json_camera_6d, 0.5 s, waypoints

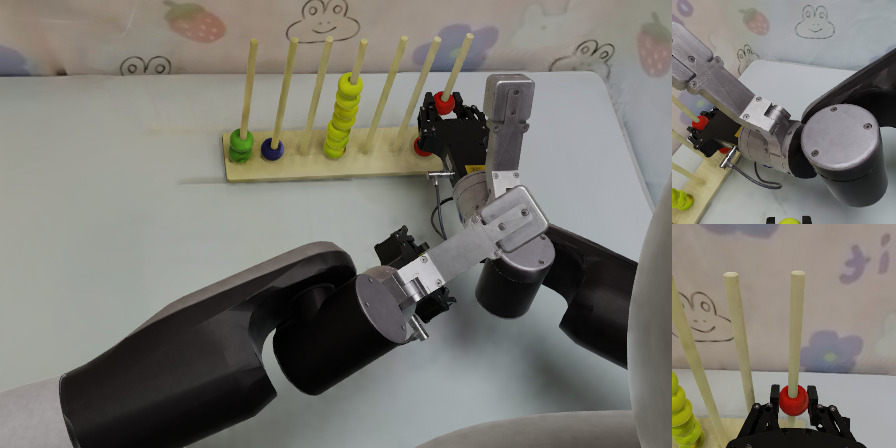R 128 -140 976, -18 -75 64, 98 -5 21, 27. L 92 42 835, 36 -16 92, 55 83 -8, 26. Camera 860, 16 -48 -86
{"right": {"position": [0.128, -0.140, 0.976], "rotation": [0.123, -0.664, -0.738, 0.976, -0.053, 0.210], "gripper": 0.027}, "left": {"position": [0.092, 0.042, 0.835], "rotation": [0.748, -0.538, -0.388, 0.555, 0.828, -0.078], "gripper": 0.026}}

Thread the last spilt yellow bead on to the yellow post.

{"right": {"position": [0.120, -0.113, 1.021], "rotation": [0.072, -0.842, -0.535, 0.977, -0.048, 0.207], "gripper": 0.026}, "left": {"position": [0.084, 0.011, 0.834], "rotation": [0.761, -0.541, -0.359, 0.579, 0.816, -0.002], "gripper": 0.020}}
